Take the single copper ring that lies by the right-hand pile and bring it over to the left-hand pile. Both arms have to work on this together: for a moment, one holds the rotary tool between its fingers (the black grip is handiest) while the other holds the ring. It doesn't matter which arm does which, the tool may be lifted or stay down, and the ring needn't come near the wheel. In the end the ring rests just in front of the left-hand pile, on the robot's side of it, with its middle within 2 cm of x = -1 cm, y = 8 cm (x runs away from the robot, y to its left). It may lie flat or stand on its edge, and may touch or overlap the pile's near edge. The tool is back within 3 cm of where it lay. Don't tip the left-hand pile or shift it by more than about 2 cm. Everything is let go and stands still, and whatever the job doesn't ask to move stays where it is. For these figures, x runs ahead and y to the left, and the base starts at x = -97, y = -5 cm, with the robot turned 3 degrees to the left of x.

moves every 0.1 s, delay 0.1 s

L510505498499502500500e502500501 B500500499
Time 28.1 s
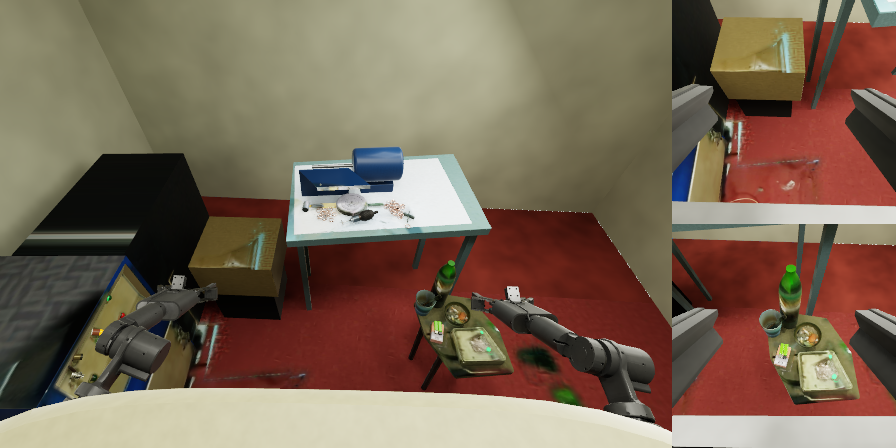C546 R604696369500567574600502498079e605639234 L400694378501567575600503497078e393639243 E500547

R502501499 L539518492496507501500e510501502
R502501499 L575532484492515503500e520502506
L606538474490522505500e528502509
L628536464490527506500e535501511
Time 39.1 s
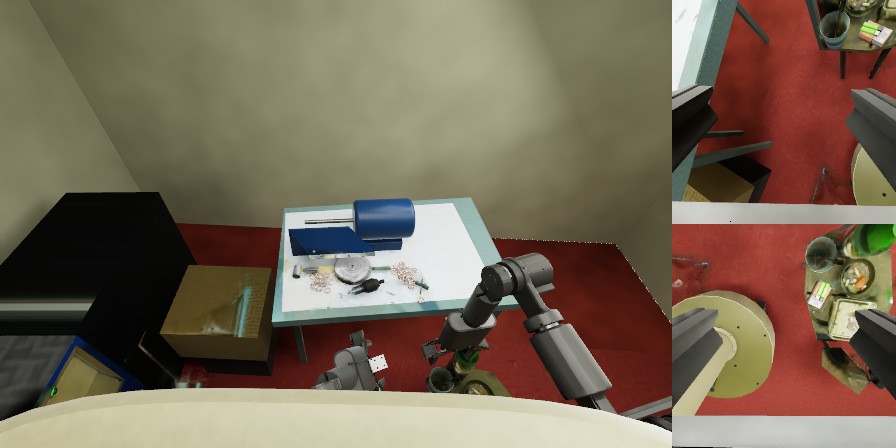C546 R568706329500600500599500515079e600631268 L522707329535583544531534412078e432634254 E500547

B520500500
B519500500
B519500500
B519500500
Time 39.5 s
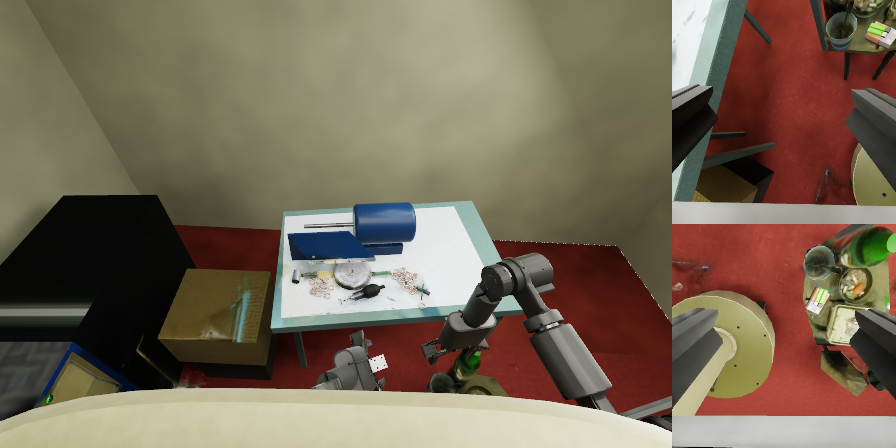C546 R568706329500600500599500515079e600631268 L522707329535583544531534412078e432634254 E500547

B519500500
B519500500
B519500500
B519500500
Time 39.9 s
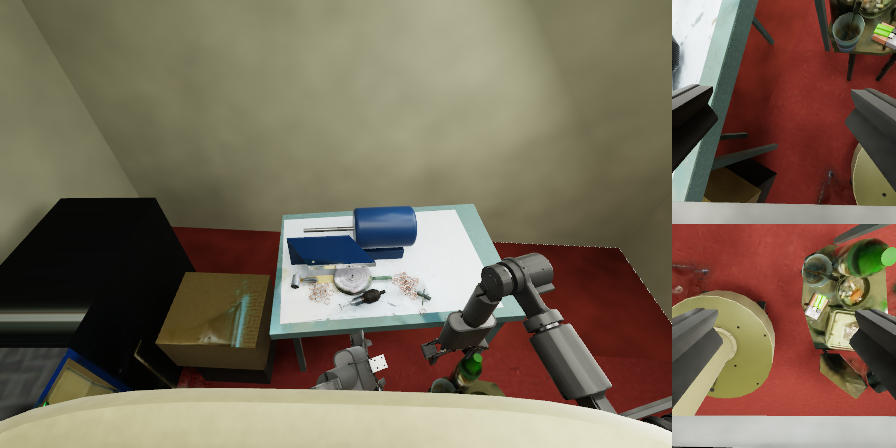C546 R568706329500600500599500515079e600631268 L522707329535583544531534412078e432634254 E500547

B519500500
B519500500
B519500500
B519499500
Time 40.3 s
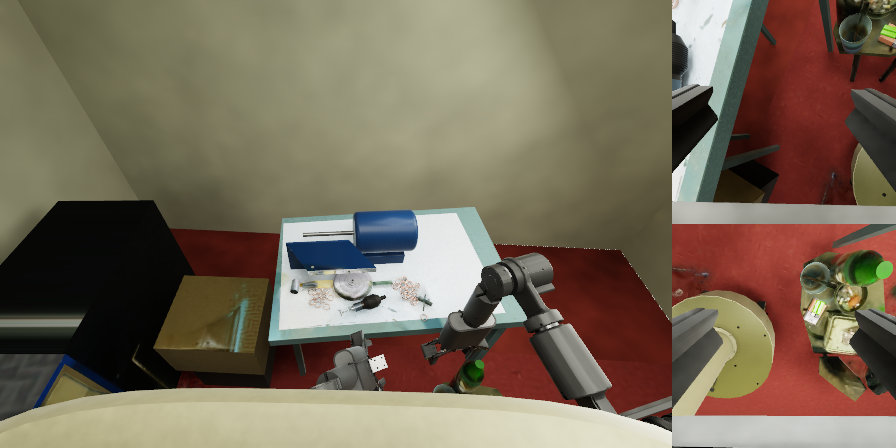C546 R568706329500600500599500515079e600631268 L522707329535583544531534412078e432634254 E500547

B519499500
B520500500
B520500500
B520500500
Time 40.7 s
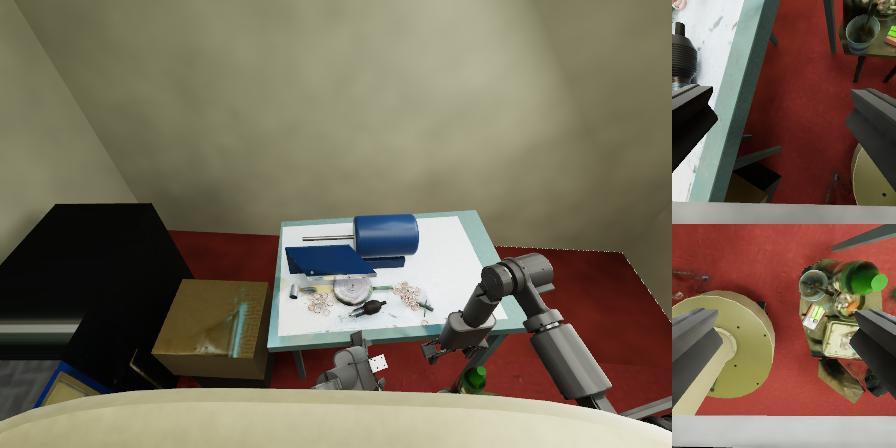C546 R568706329500600500599500515079e600631268 L522707329535583544531534412078e432634254 E500547

B519500500
B519500500
B519500500
B519500500
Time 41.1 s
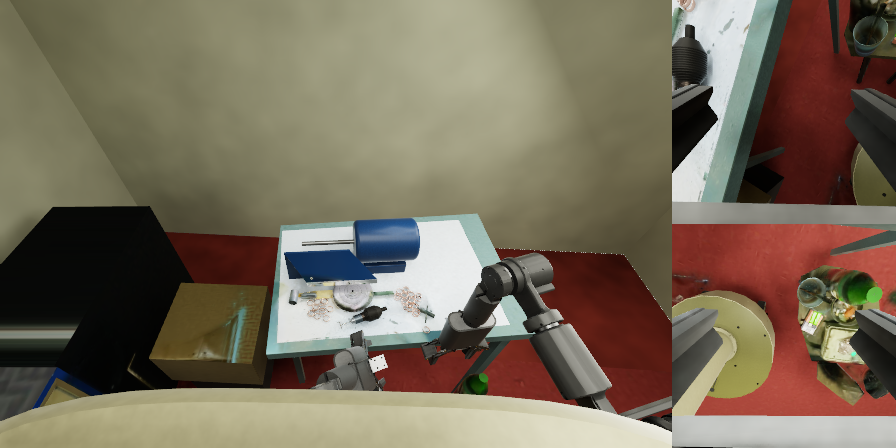C546 R568706329500600500599500515079e600631268 L522707329535583544531534412078e432634254 E500547

B519500500
B519500500
B519500500
B519500500
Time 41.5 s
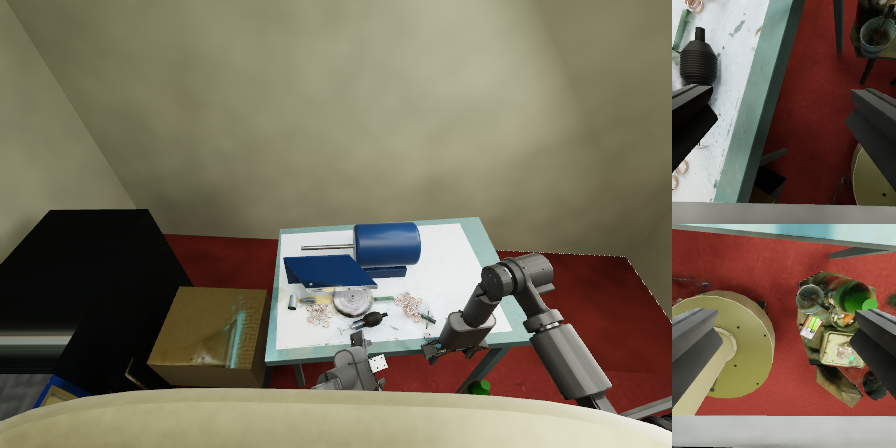C546 R568706329500600500599500515079e600631268 L522707329535583544531534412078e432634254 E500547

B519500500
B519500500
B520499500
B520499500
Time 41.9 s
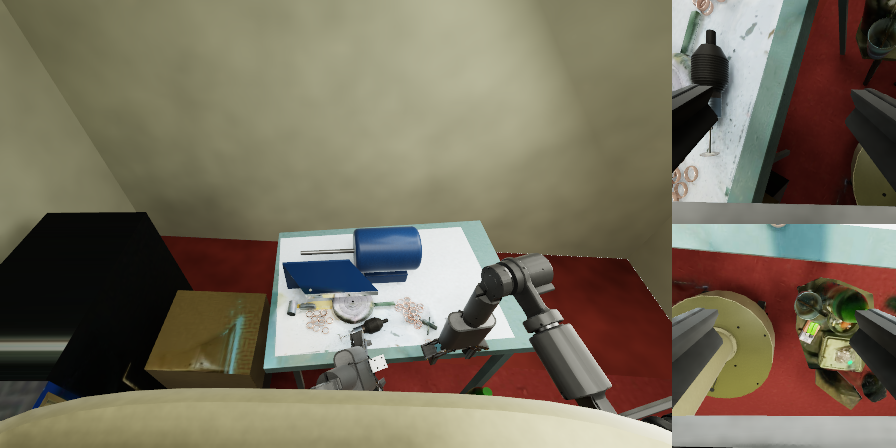C546 R568706329500600500599500515079e600631268 L522707329535583544531534412078e432634254 E500547

B520500500
B519500500
B519500500
B519500500
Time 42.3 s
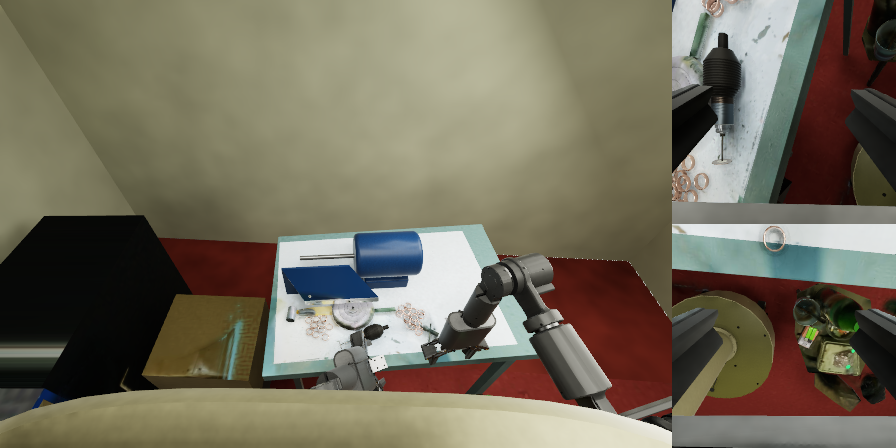C546 R568706329500600500599500515079e600631268 L522707329535583544531534412078e432634254 E500547

B519500500
B519500500
B519500500
B514500500
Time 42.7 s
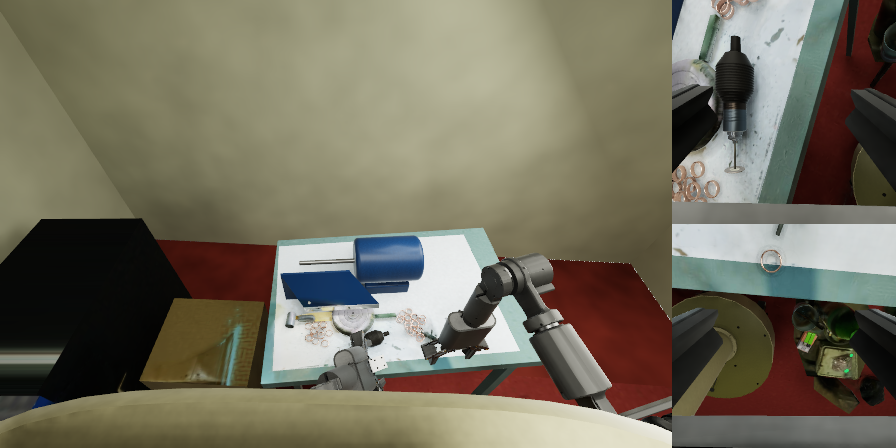C546 R568706329500600500599500515079e600631267 L522707329535583544531534412078e432634254 E500547

B509500500
B505500500
hold
hold
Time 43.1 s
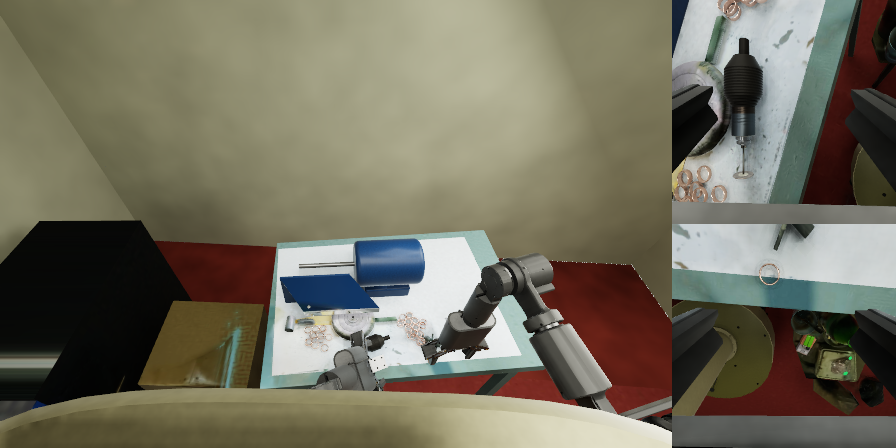C546 R568707329500600500599500515079e599631268 L522707329535583544531534412078e432634254 E500547

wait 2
R498503503500500500460 L499501505500500500486
R495506505500500500460 L498503511500500500486
R495505505500500500461 L498502512500500500490
R495505505500500500481 L498503511
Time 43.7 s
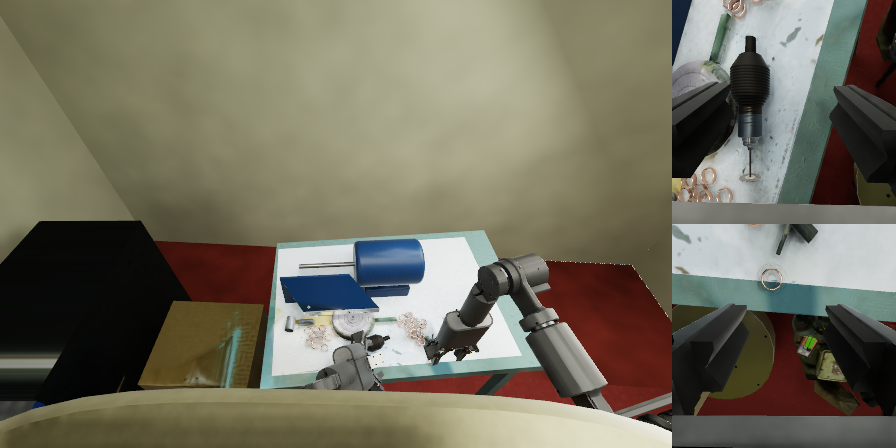C546 R567708330500600500599500514031e598631269 L521708332534583545531535412061e432633256 E500547

R495506505 L498505512
R496505504500499500505 L499504511
R496506504 L500504511
R496507504 L500506512
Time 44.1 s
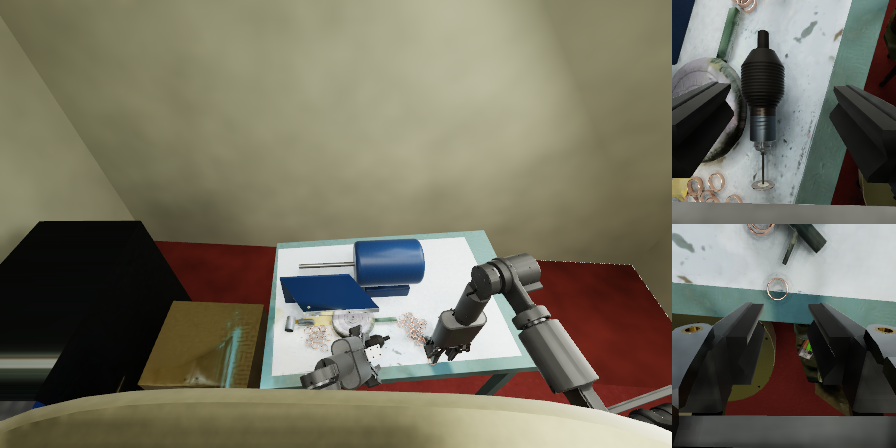C546 R565711332500600500599500515029e596630270 L521710337534583545531535412063e432632260 E500547

R496506504 L500505511
R497506503 L501505509
R497506503 L501506508
R497506502 L501505508
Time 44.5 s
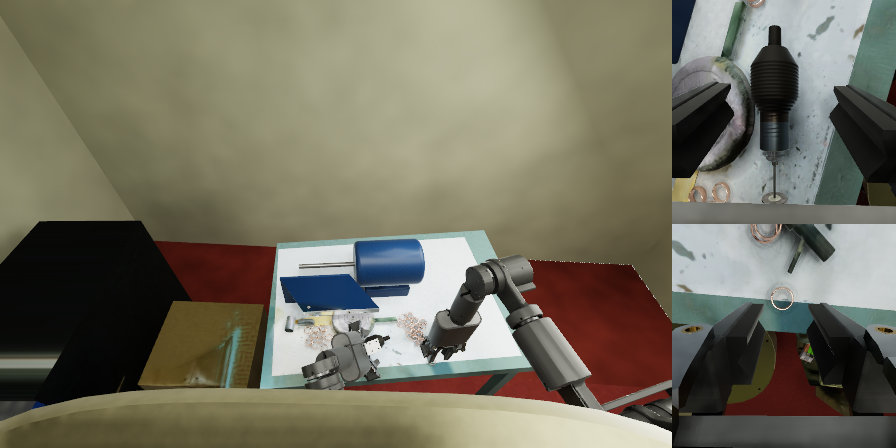C546 R564713333500600500599500515029e595630271 L521712341534583545532535412063e432631264 E500547

R498505502 L501504507
R499504502 L501505506
R499504501 L501505505
R499504501 L501504505
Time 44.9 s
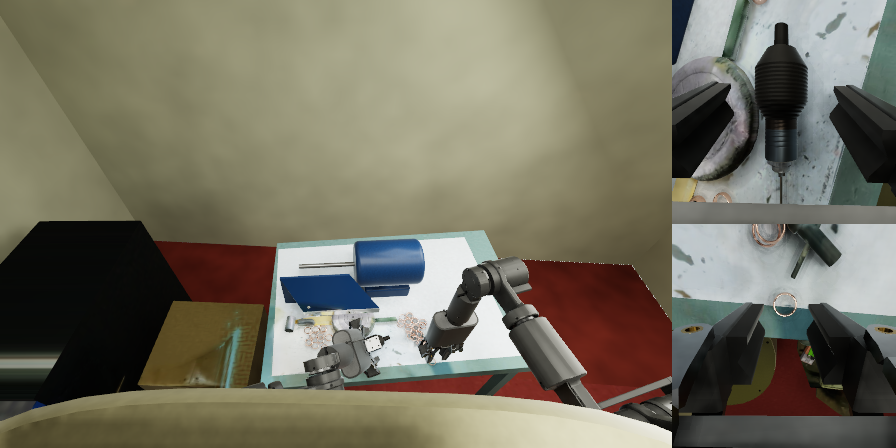C546 R563715334500600500599500515029e594630271 L521715343534583545532535412063e433629268 E500547

R499504501 L501504504
R499503501 L501503504
R499503501 L501503504
R499503501 L501502503
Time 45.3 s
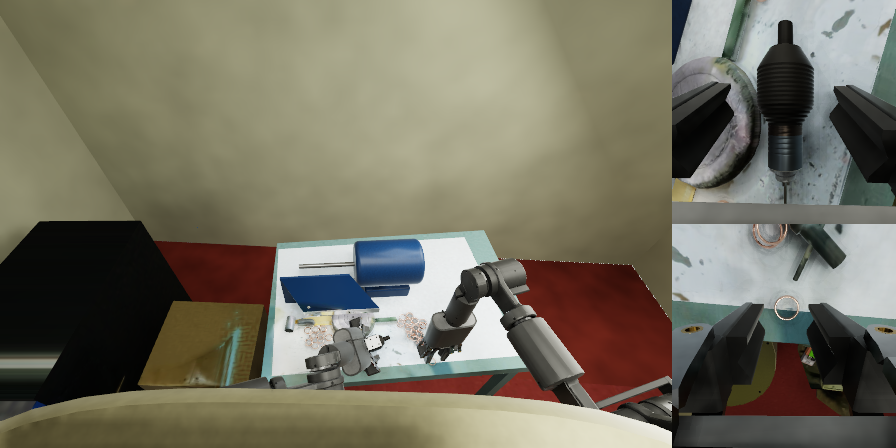C546 R563717334500600500599500515029e593629271 L522717345534583545532535412063e433628272 E500547

R499502501 L501502502
R500502500 L501502502
R500502500 L501502502
R500502500 L501503502
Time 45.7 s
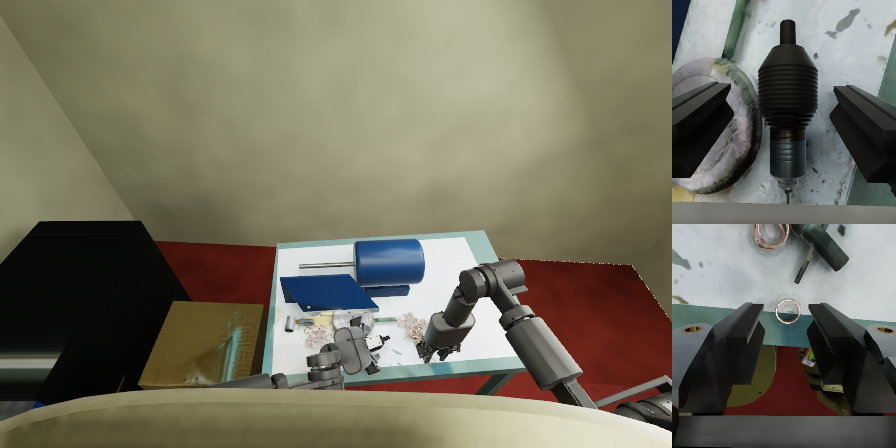C546 R562718335500600500599500515029e593629272 L522717346534583545532535412063e433626274 E500547

R500502501 L501503502
R500502501 L501502502
R500503500 L502502502
R500503500 L502502502
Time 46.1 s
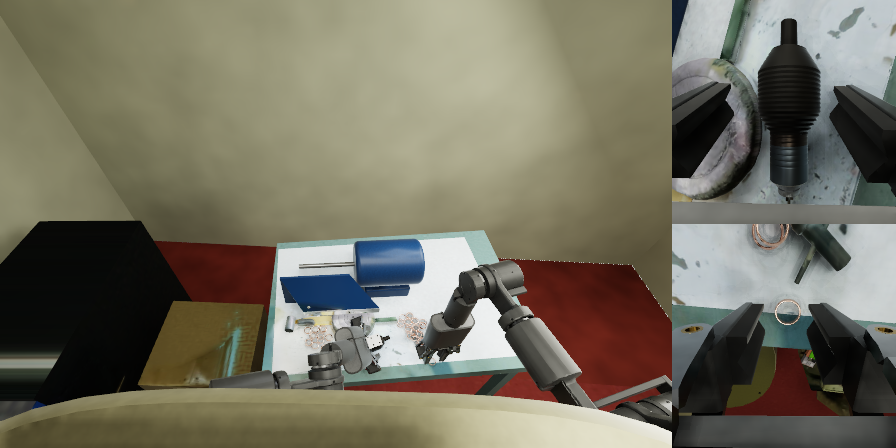C546 R562719335500600500599500515029e593629272 L523719347534583545532535412063e434625276 E500547

R500502501 L501502502
R499502501 L501503502
R499502500 L501503502
hold
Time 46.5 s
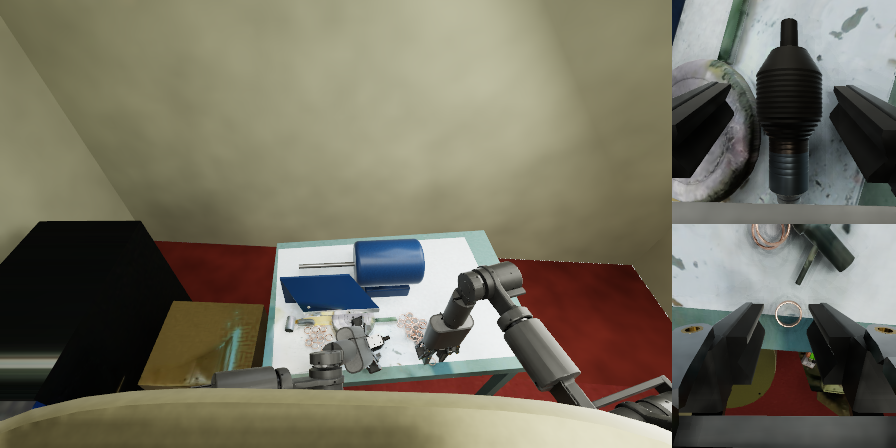C546 R562720335500600500599500515029e593629272 L523720348534583545532535412063e434623278 E500547

hold
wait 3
R501501500
R501503500
R501503499
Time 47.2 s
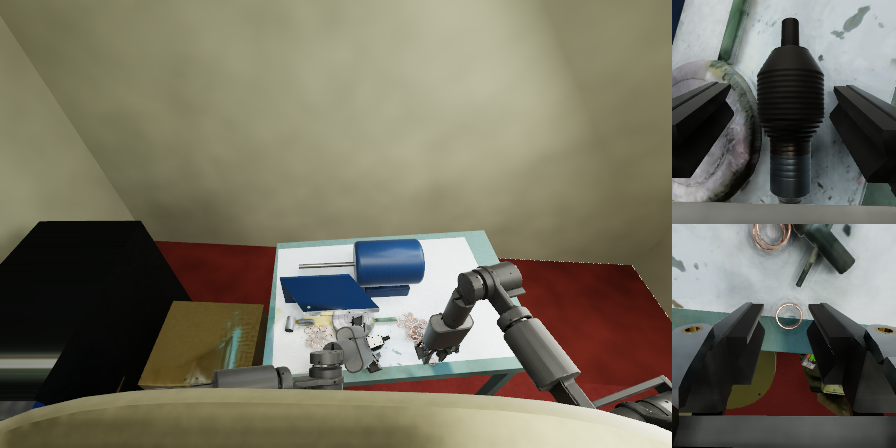C546 R562720335500600500599500515029e593629272 L523720348534583545532535412063e434623279 E500547

R501502499
R500503499
R500503500
R501503500
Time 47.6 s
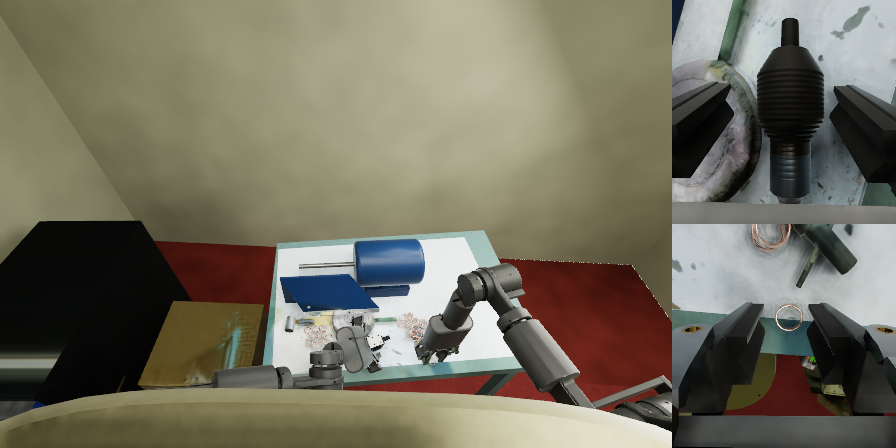C546 R562721335500600500599500515029e593629271 L523720348534583545532535412063e434623279 E500547

R501503500
R500504499
R500504499
R500503500
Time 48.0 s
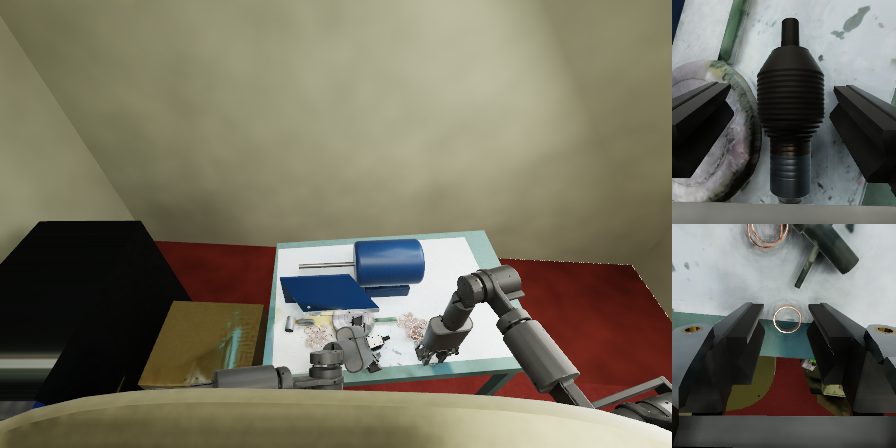C546 R563722335500600500599500515029e593629271 L523720348534583545532535412063e434623279 E500547

R500503500
R500502500
R500502500
R500502500
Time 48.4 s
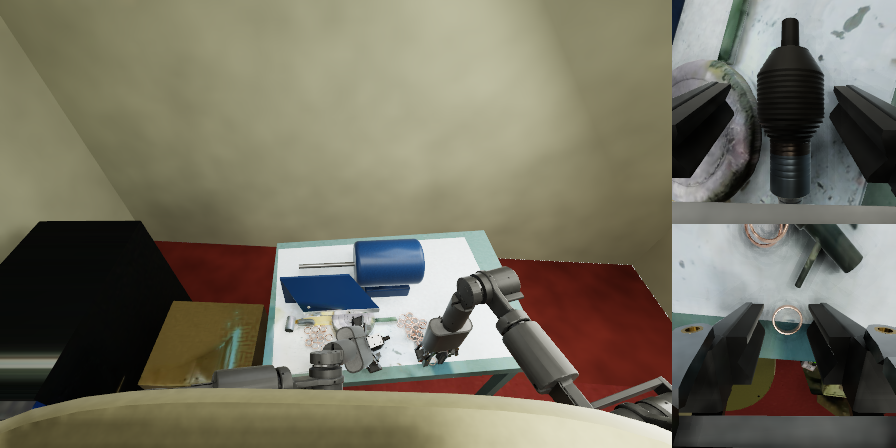C546 R563724335500600500599500515029e592629271 L523720348534583545532535412063e434623279 E500547

R501502500
R500502500
R500502500
R500500500
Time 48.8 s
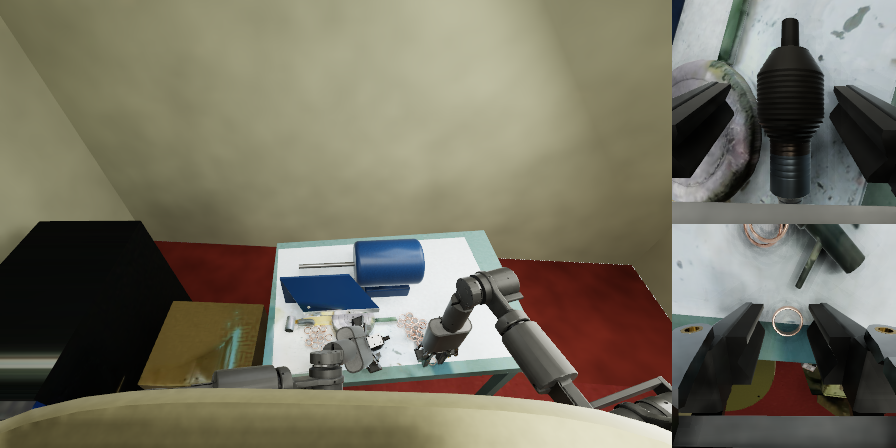C546 R562724335500600500599500515030e592629271 L523720348534583545532535412063e434623279 E500547

hold
hold
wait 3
R500500500500500500469 L500500500500500500471
R500500500500500500469 L500500500500500500471
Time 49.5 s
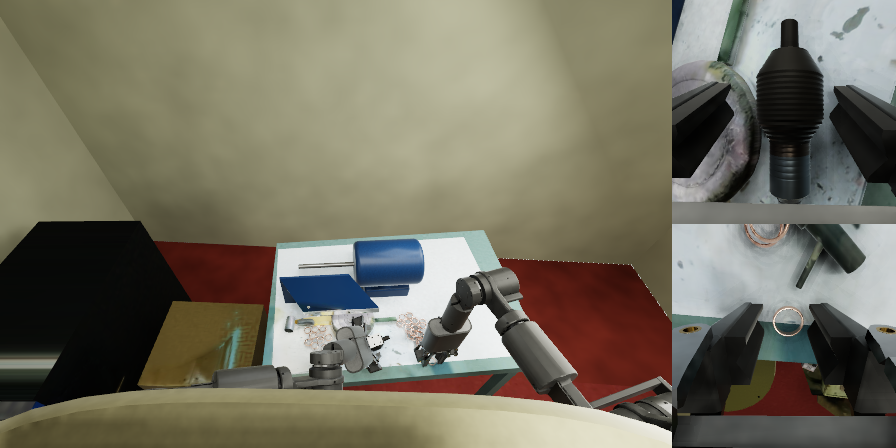C546 R563724335501600500599499515020e592629271 L523720348534583545532535412056e434623279 E500547

R499500499500500500480 L500500500500500500479
R499499499500500500487 L500500500500500500494
R499500499500500500487 L500500500500500500494
R500500499500500500487 L500500500500500500494
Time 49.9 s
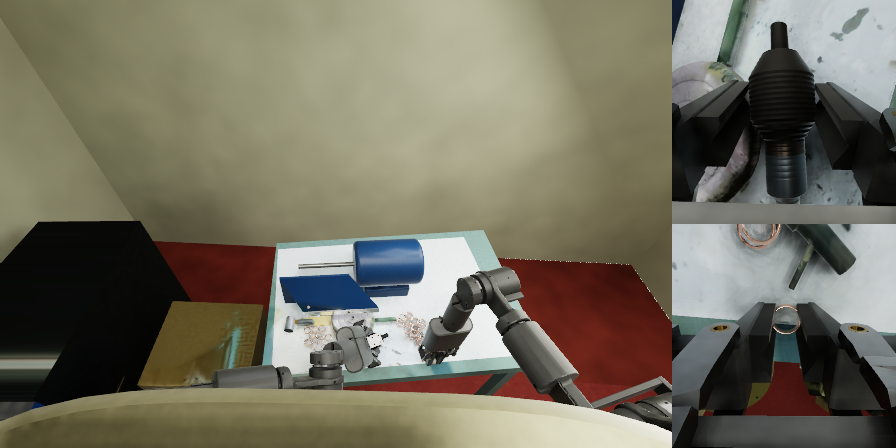C546 R563724335501600501599499515014e593630271 L523720348534583545532535412041e434623279 E500547

L500500500500500500504
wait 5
R500495500
R500489500
R500478500501497502490
R500469501503495503490
R501462501507491504490
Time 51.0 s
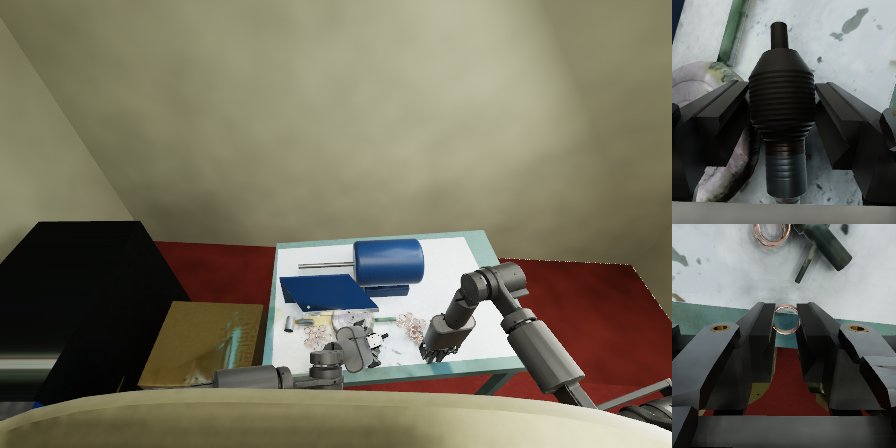C546 R562715335498600502598501519014e596630269 L523720348534583545532535412041e434623279 E500547

R500458500509487506490
R501463499509486507490
R501468500509486507490
R502484500505492504490
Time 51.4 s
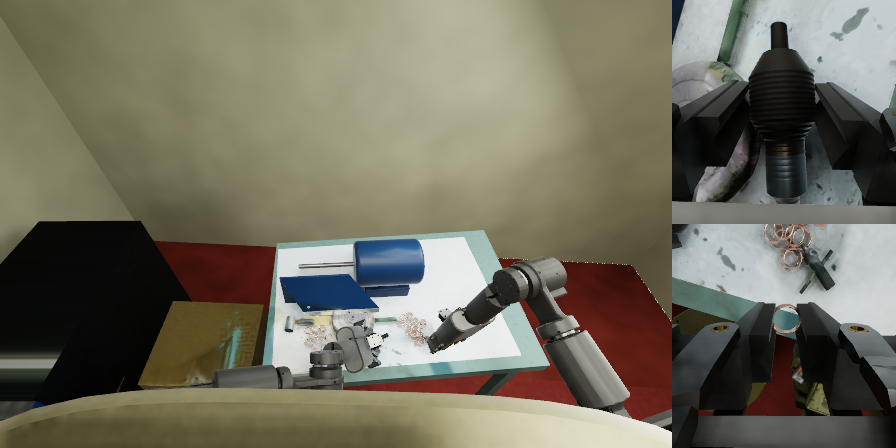C546 R562699335487598515592507539014e606632265 L523720348534583545532535412041e434623279 E500547

R502497500
hold
hold
hold
L500500500500500500522
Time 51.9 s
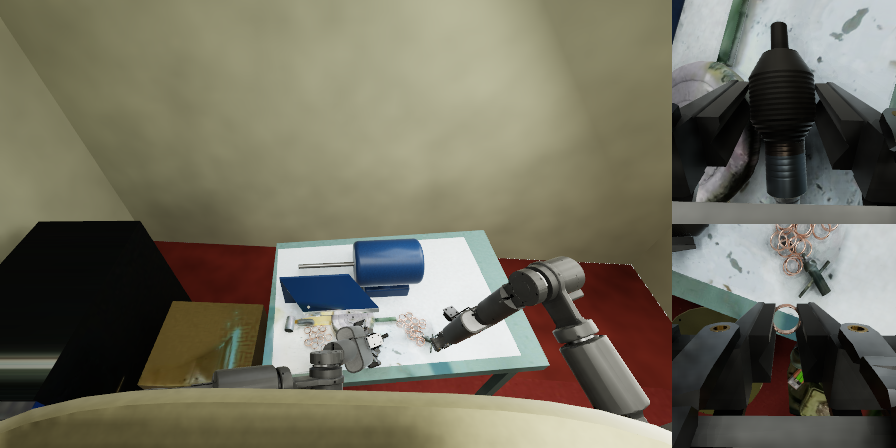C546 R563698335486598516591507540014e609632263 L523720348534583545532535412041e434623279 E500547

L500500500500500500522
L500500500500500500518
L500500500500500500505
hold
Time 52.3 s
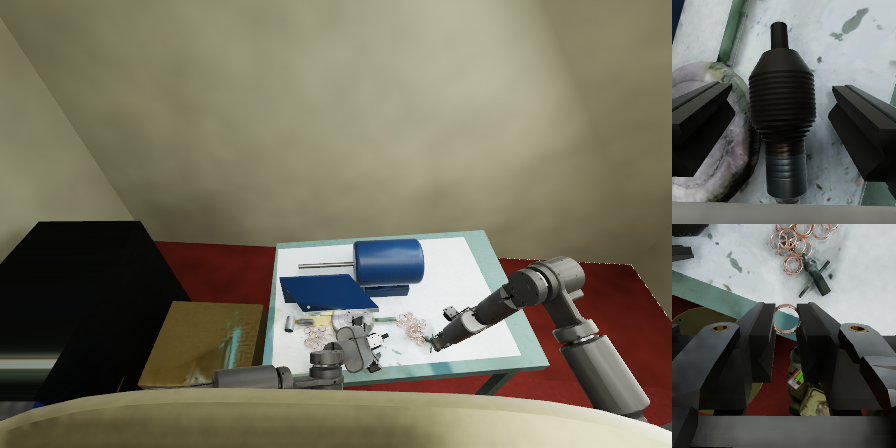C546 R563698335486598516591507541014e609632263 L523720348534583545532535412061e433624279 E500547

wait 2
L494491492
L489482483
L478475478498504497500
L470469477496509493500e442526480
